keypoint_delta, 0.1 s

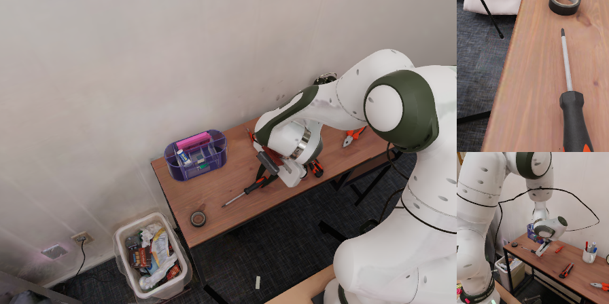R 113 995 504, -41 87 -27, -56 0 83, 26. Camera 1031, 0 85 53, 100 0 0

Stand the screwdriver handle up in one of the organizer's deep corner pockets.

R491455485508514537534513493
